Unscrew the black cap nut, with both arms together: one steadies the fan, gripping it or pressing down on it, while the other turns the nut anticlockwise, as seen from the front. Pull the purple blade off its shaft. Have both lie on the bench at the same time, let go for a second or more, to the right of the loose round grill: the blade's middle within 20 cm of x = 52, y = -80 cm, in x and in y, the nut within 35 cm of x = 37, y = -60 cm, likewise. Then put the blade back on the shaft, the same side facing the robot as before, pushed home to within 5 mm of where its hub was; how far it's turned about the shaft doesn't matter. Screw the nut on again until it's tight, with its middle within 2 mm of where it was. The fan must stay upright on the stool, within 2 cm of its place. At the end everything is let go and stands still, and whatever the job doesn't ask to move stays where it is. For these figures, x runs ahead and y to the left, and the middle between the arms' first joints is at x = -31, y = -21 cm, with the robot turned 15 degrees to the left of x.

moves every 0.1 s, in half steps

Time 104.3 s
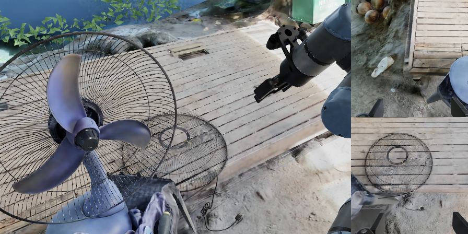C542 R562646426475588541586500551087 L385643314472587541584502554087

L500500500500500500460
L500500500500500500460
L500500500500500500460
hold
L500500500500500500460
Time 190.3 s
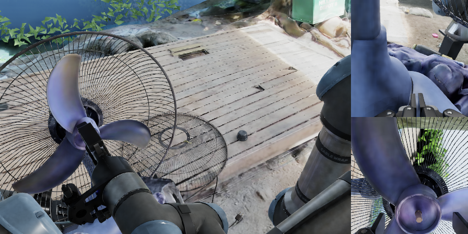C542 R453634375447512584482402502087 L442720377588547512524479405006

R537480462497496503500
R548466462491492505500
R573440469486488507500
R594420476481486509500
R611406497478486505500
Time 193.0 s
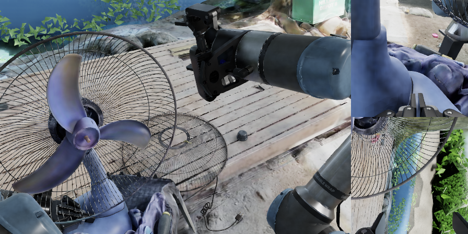C542 R503588394440532574476405521087 L442720377588547512524479405006

R510516537499512487500
R518528563496520479500
R527542591496528470500
R538554617492536464500
R551566641488542458500
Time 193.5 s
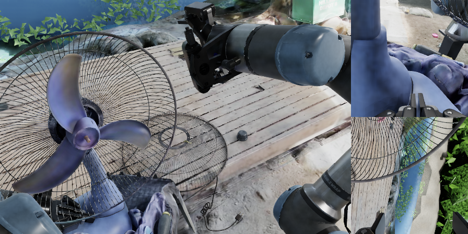C542 R506592403451538578469408525087 L442720377588547512524479405006

R566578663484546453500
R582586681477548453500
R598596694471550452500
R615602704466550454500
R631606707463548460500
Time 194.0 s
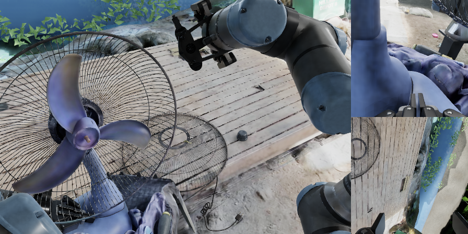C542 R517604429482555582456422544087 L442720377588547512524479405006

R605582658471536472500
R615582654469534475500
R624582649470532480500
R637584650466532483500
R645584646467532485500
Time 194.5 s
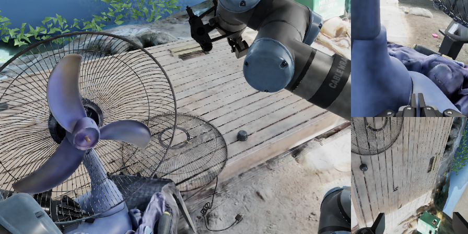C542 R537618456509570571456439566087 L442720377588547512524479405006

R640578632470528489500
R623566607475524493500
R594550579482518496500
R562534552488512497500
R537520530494506499500
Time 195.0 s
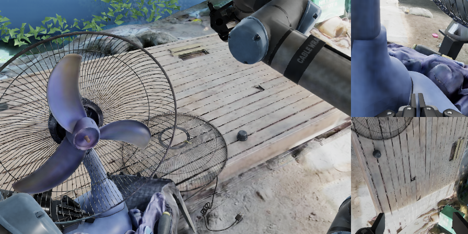C542 R554627471519578560463449578087 L442720377588547512524479405006

R519512517
R509506509
R504504506
R501504503
R499504502
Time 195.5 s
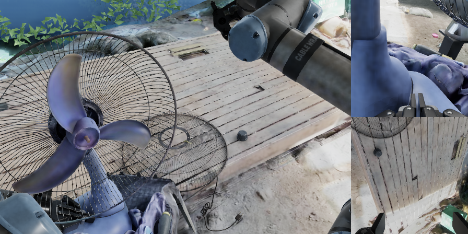C542 R556628472519578559463450578087 L442720377588547512524479405006

hold
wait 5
R497514507496500498500
R488554527488500497500
R480618561477500497500
R475694596464502497500
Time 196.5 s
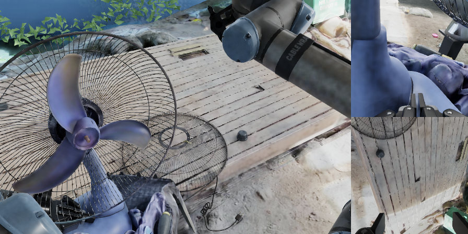C542 R554635475520581556463454581087 L442720377588547512524479405006

R479774626450502500500
R488736606458502501500
R504792618450502504500
R510722585463502505500
R528782594455502508500
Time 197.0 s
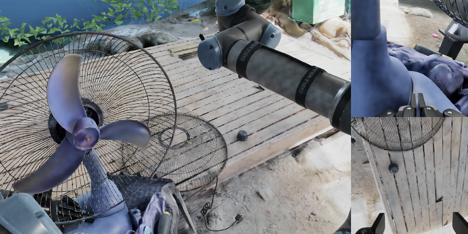C542 R552672492521591535464473589087 L442720377588547512524479405006

R527718567466502507500
R549780572458504512500
R543716552467502510500
R564772553460504515500
R552710536470504513500
